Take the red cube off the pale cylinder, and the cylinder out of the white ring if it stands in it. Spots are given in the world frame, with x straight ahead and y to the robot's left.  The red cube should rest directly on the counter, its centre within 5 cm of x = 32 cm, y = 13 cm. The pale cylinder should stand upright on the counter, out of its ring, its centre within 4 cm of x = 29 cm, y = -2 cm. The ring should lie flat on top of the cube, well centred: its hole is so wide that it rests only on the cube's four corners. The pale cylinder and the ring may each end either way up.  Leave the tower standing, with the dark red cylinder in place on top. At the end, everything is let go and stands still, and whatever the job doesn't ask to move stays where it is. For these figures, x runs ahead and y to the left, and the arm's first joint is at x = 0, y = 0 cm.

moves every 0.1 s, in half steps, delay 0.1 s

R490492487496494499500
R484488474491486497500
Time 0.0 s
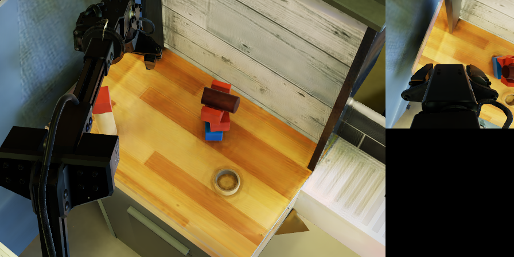C563 R478692377501597526403495522056

R471482460483472497500
R462476449475460496500
R454478442475456496500
R452484439475456494500
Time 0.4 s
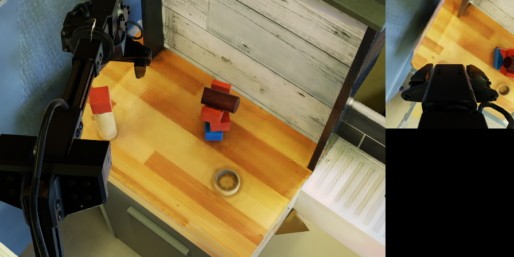C563 R472688367498599511400498501056

R465508459483470495500
R479530481491482497500
R492526489493490497500
R501512496497494496500
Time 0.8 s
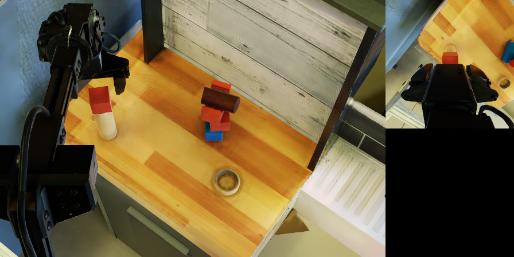C563 R467689361498600502401498489056

R502506498
R502508498
R502506498
R502506498
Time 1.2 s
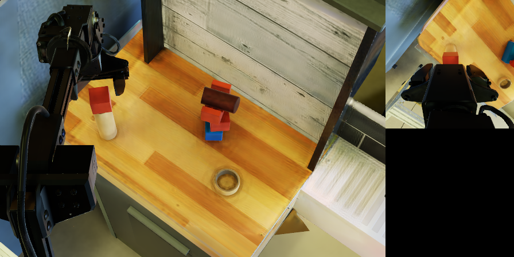C563 R467690361498600502401499488056

R500506498
hold
hold
hold
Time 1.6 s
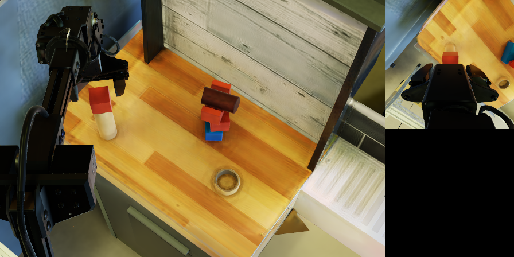C563 R467690361499600502401499486056

hold
R502514500
R502528500
R500538498
R500540498
R502530498
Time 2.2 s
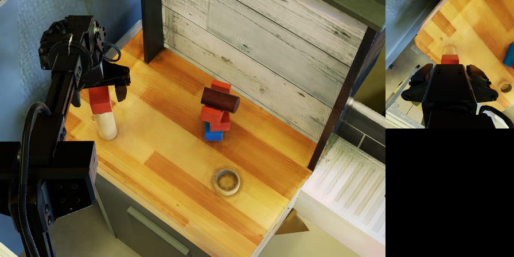C563 R467696361499600503401500486056

R502522498
R500512500498500500494
R500504500498500500494
R500500500500500502487
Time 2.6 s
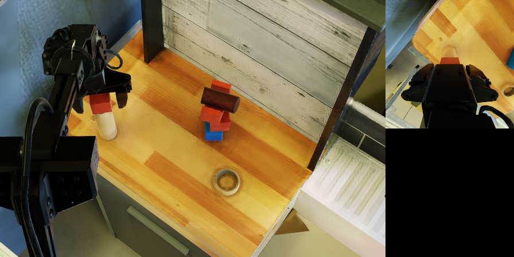C563 R467699361499600502401500486051

R498500500500500502487
R500500500500500500487
R500500500500502500487
R500500500500502500487
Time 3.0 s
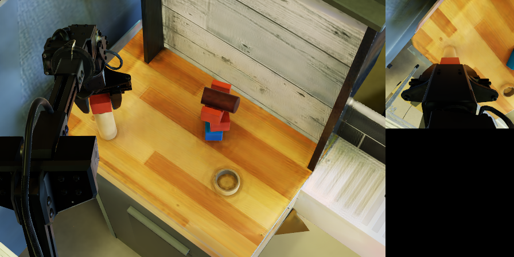C563 R467699361499600502401500485032

R500498500500500500487
R500500500500500500487
R500500500500502500494
R500500500500500500494
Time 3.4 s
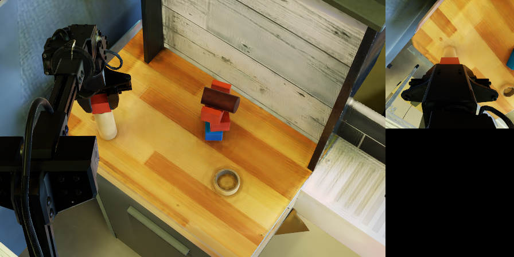C563 R467699361499600502401500485029

R500490502500500500494
R501478504502500500504
R501470506
R501464504
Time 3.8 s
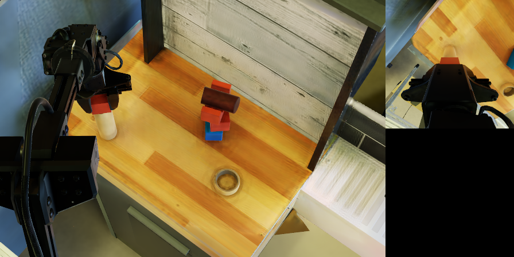C563 R467698361499600500401499485029

R501472504
R501482504
R500490502
R501490504
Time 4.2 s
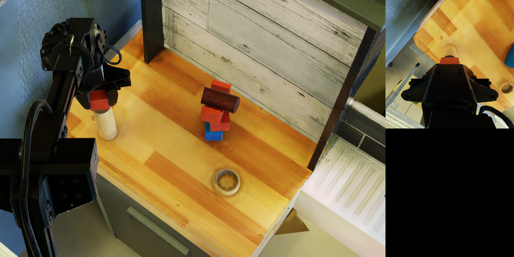C563 R467696361499600501401499485029

R501488504
R502490502
R500494502
R500496500
R502496500
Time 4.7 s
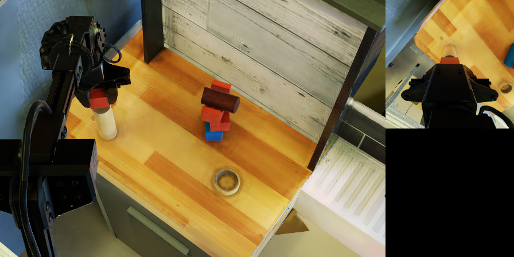C563 R467695361499600502401499485029

hold
hold
hold
R512490496
R521480491
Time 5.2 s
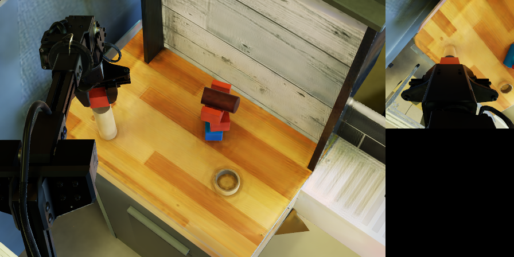C563 R467694361499600501401499485029

R551500480
R578526467
R595558459498506500500
R599580458498506500500
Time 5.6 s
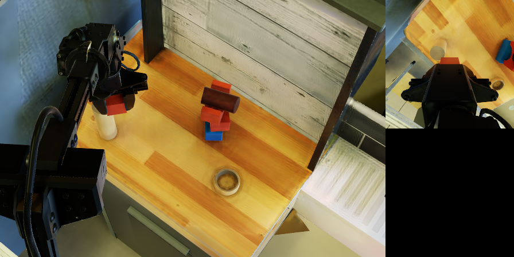C563 R478697356500600503402500482029

R579598463496506503500
R562610468494506503500
R534600474492506503500
R515580481492504503500
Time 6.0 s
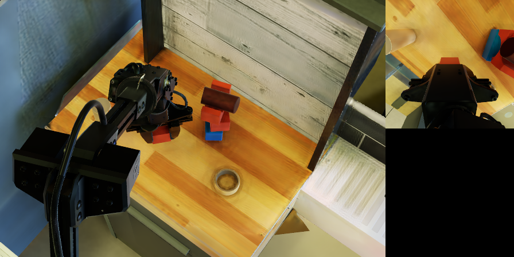C563 R491714352501600503401501484029

R504554489
R500540490
R501524492
R501514494
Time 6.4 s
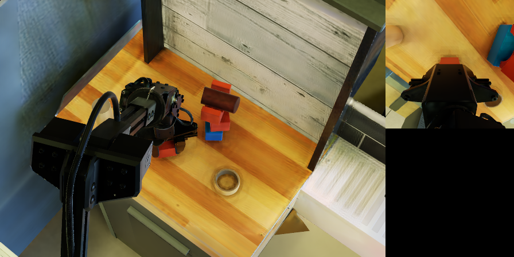C563 R491720352500600502401501484029

R501510496
R501510494
R501508496
R501506496
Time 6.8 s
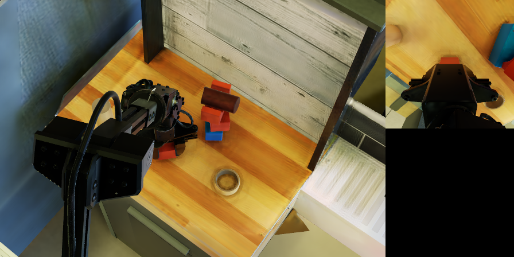C563 R491721352500600502401500484029

hold
hold
hold
R498502498500500500515
R500502498500502500515
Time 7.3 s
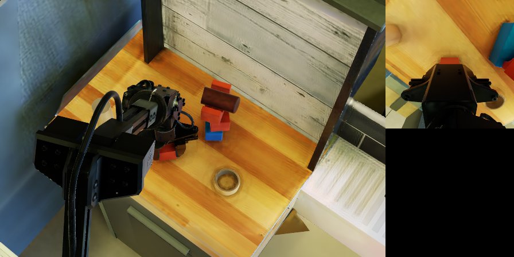C563 R491721351500600502401500484033

R500500500500500500510
hold
hold
hold
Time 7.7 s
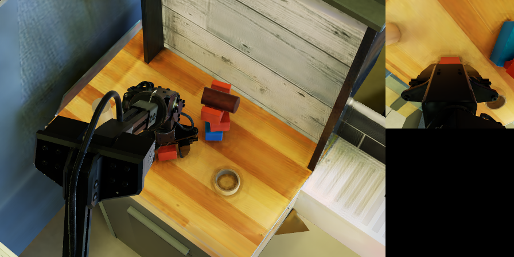C563 R491722351500600502401500484043

hold
R500482502
R500466502
R498440502
R495418505
R473402519504500497509
R450398526504500497509
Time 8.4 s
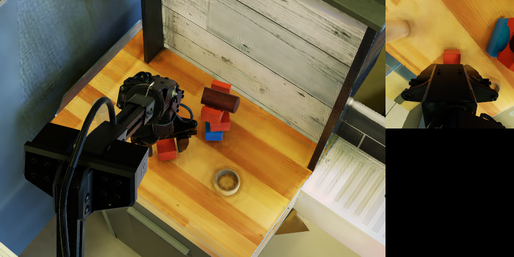C563 R490710350498600498401498486046

R425412540506498497509
R402426548506496497505
R400458544504494497500
R403480540504492499500
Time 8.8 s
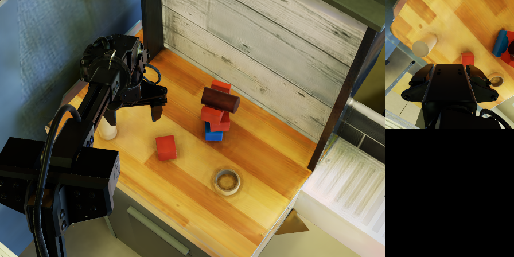C563 R475697358498600501401498488055

R435508523502494498500
R465530510
R486526500
R496510499
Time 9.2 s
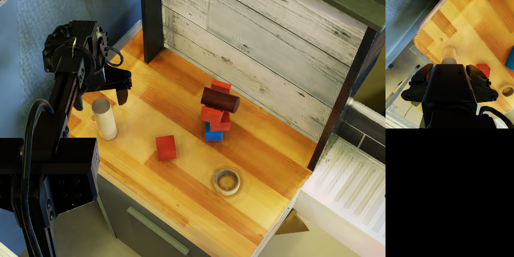C563 R467698361498600502401499485055

R496502499
R496500499
R496502499
R496502499
R496500499
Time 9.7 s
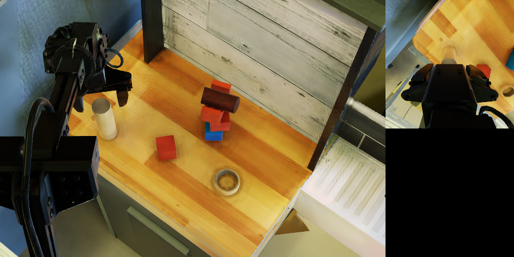C563 R467698361499600502401499485055

hold
hold
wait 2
R500514498
R502528498
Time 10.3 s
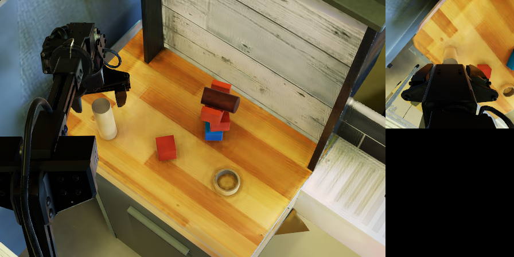C563 R467699361499600502401500485055

R500538498
R500540498
R502530498
R500522498
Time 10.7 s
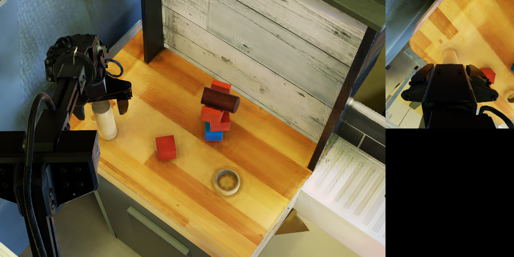C563 R467706361499600502401500485055

R500512500498500502494
R498504500500500502494
R498500502500500500487
R500498502500500500487
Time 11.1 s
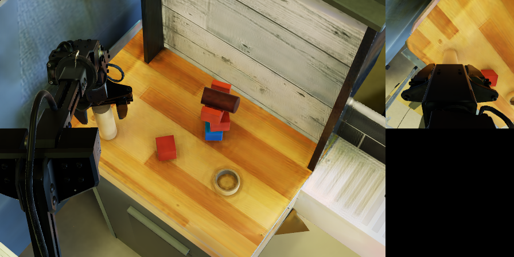C563 R467707361499600502401500485045

R500498502500500502487
R500498502502500502487
R500500500500500500487
R502500500500500500487
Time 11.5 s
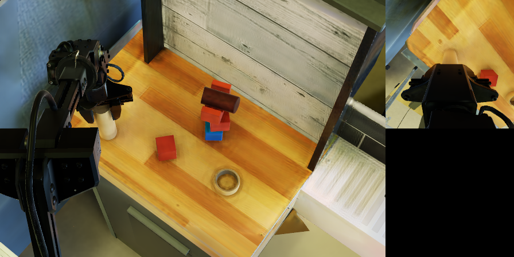C563 R467707361499600502401500485029

R500498500500500500487
R500500502500500500494
R500500502500500500494
R500490502500500500494
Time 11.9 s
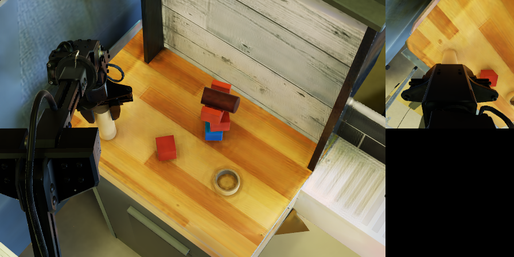C563 R467707361499600502401500485028

R501480504502500500504
R501472506
R501466504
R501470506
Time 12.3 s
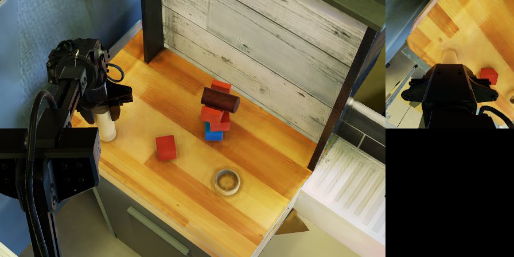C563 R467706360499600499401499485028

R501480506
R501488504
R501490504
R501490504
R501490504
R501490504
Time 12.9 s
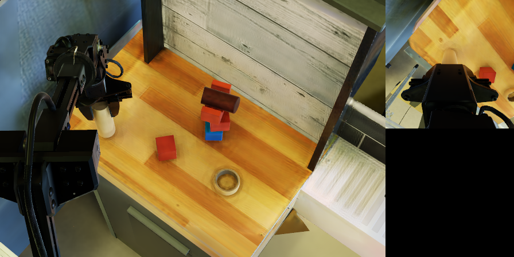C563 R467704361499600501401499485028

R500494502
R500496502
hold
hold
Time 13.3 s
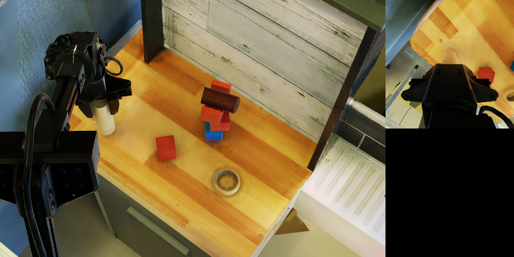C563 R467703361499600501401500485028

R505488495
R511474490
R534468474
R554472455
R579478437
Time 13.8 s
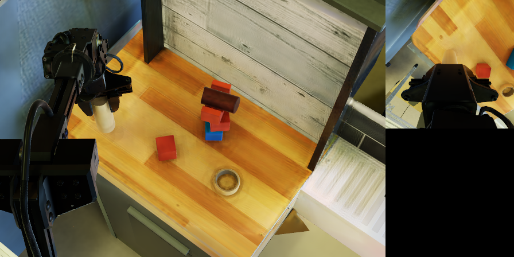C563 R472697355499600501402500482028

R596484428
R599490423500506500500
R601494423500506500500
R601500421500506500500
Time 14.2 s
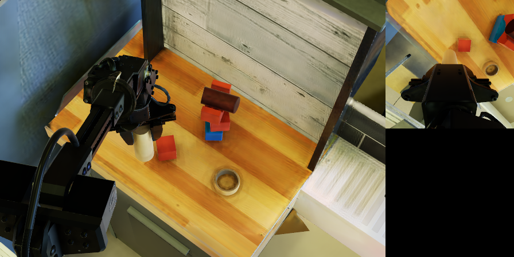C563 R488695342500600500402500481028

R601506421502508500500
R599512421502508500500
R597520420500508500500
R586532428500510500500
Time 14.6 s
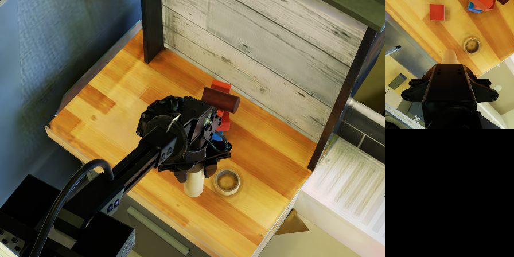C563 R506697328500600501402501480028

R574544431498510502500
R547550452497508505500
R524554470497508505500
R506542485
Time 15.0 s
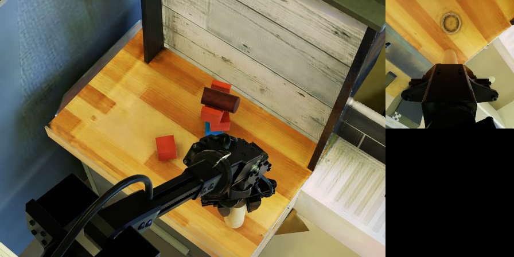C563 R517703321502600502401502484028

R498532490
R497522492
R497514492
R497510494
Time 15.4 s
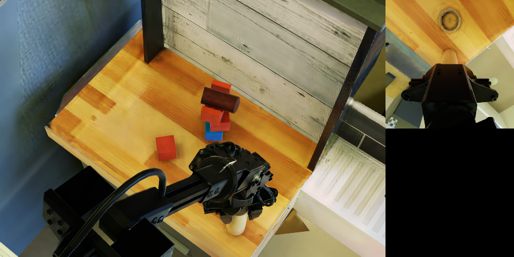C563 R517707320502600502401502484028

R499510494
R499510494
R499510494
R499506496
R499504496
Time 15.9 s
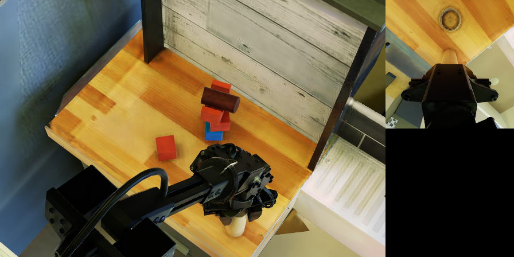C563 R517707320501600502401501485028

R500504498
R500504498
hold
R500502498500500500515
R500502498500500500515
R500500498498500500510
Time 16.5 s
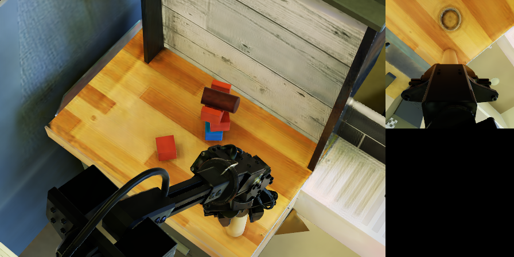C563 R517708319500600501401500485041

hold
R501498504
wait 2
R500480502
R500464500
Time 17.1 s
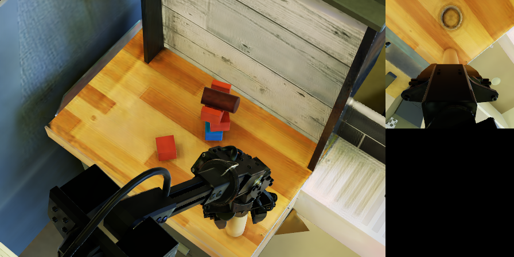C563 R517708319499600500401499485042

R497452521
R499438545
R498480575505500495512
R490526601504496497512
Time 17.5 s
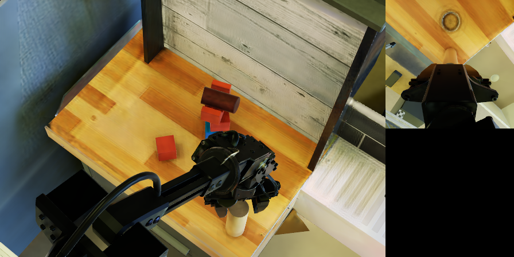C563 R518699325500600502401500488047

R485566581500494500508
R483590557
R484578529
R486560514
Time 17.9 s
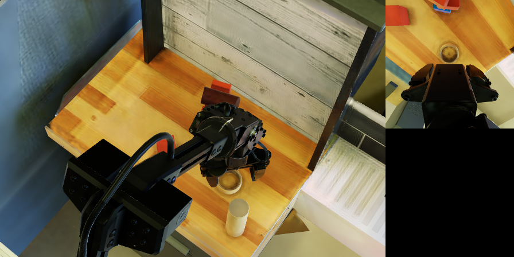C563 R516713337500600501401500485055

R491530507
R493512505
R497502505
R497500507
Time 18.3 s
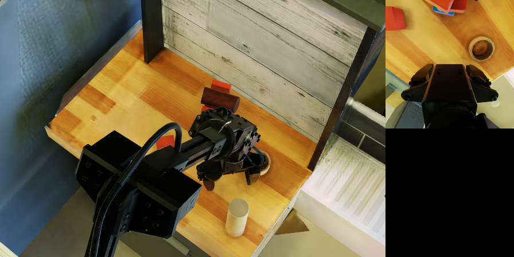C563 R515717337499600501401500485055

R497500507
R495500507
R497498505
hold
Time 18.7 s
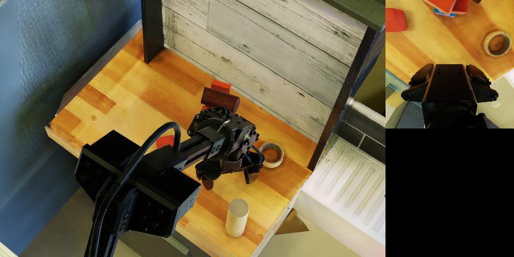C563 R515717338500600501401500485055

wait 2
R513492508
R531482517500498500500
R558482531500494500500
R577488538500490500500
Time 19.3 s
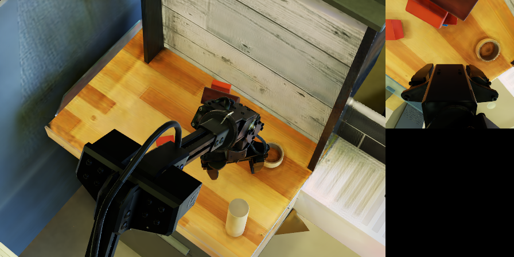C563 R519714344500600503402501482055

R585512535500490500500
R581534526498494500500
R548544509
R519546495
